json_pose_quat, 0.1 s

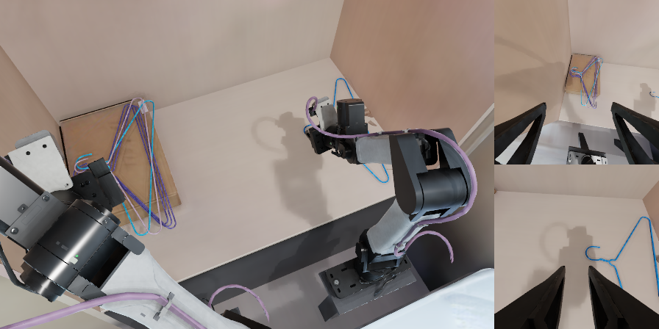R 384 -254 109, 75 8 -66, 10 -99 0, 32. L 218 299 458, 76 11 -64, 15 -99 1, 89. Camera -110 143 945, 47 -19 -86, -37 -93 0
{"right": {"position": [0.384, -0.254, 0.109], "rotation": [0.020, -0.911, -0.047, -0.410], "gripper": 0.032}, "left": {"position": [0.218, 0.299, 0.458], "rotation": [0.028, -0.903, -0.072, -0.423], "gripper": 0.089}}

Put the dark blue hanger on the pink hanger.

{"right": {"position": [0.382, -0.273, 0.101], "rotation": [0.045, -0.906, -0.091, -0.411]}, "left": {"rotation": [0.027, -0.903, -0.071, -0.423], "gripper": 0.090}}
